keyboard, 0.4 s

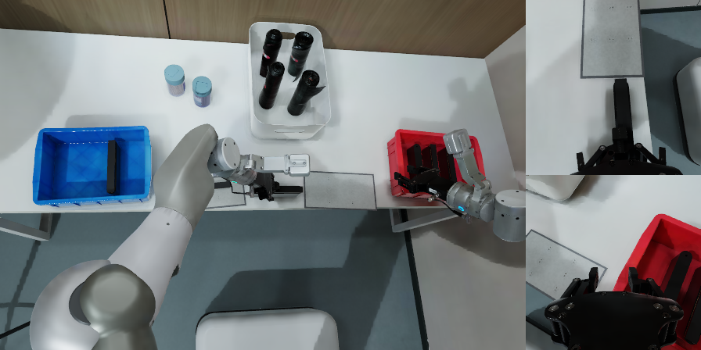R 480 767 262, -33 76 56, 88 4 47, 37. L 155 823 233, 60 80 3, 4 1 -100, 0. Camera 875, 14 94 30, 99 -15 0

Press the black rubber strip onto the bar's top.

R> d60 w39 k2 e21 l2 z2
